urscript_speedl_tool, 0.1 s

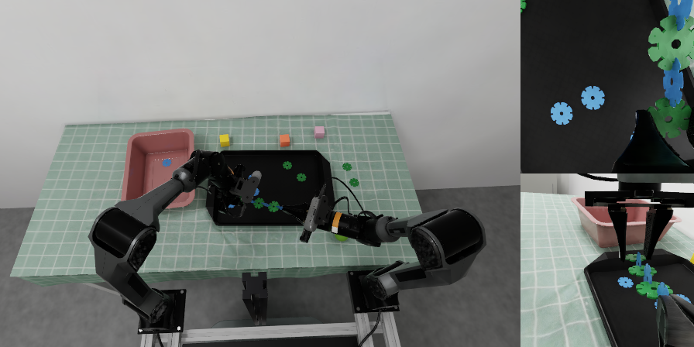R 68 785 327, -88 30 38, 35 -15 92, 1. L -65 817 380, 31 95 3, -35 14 -92, 31. Camera 932, -1 87 49, 100 1 0

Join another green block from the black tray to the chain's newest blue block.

speedl(in_tool([0.000, 0.000, 0.000, 0.01, -0.02, 0.02]), a=5) # right
rq_move(255) # right
speedl(in_tool([0.019, -0.001, -0.003, 0.00, 0.00, 0.00]), a=5) # left
rq_move(192) # left
